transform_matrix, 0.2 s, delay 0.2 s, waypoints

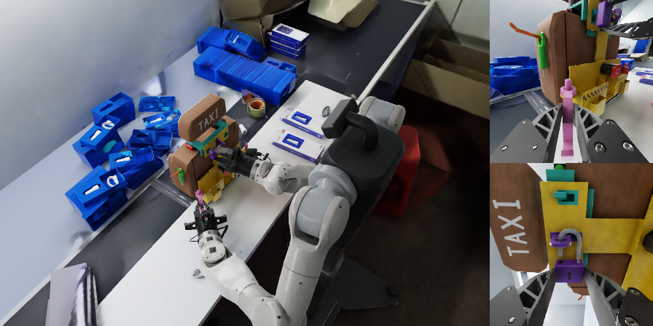R 456 46 226, 99 12 0, 0 0 -100, 38. L 432 172 83, 73 -67 -17, -68 -74 -1, 14. Camera -124 705 1227, 36 -53 -77, -83 -56 0
right matrix: 0.124 0.004 0.992 0.456 -0.992 0.004 0.124 0.046 -0.004 -1.000 0.004 0.226; gripper: 0.038
left matrix: 0.119 -0.677 0.726 0.432 -0.128 -0.736 -0.665 0.172 0.985 -0.014 -0.174 0.083; gripper: 0.014

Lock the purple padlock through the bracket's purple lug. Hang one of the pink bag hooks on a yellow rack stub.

right matrix: 0.118 -0.005 0.993 0.457 -0.975 -0.192 0.114 0.047 0.190 -0.981 -0.027 0.216; gripper: 0.000
left matrix: 0.123 -0.677 0.725 0.432 -0.133 -0.735 -0.664 0.172 0.983 -0.015 -0.181 0.083; gripper: 0.051
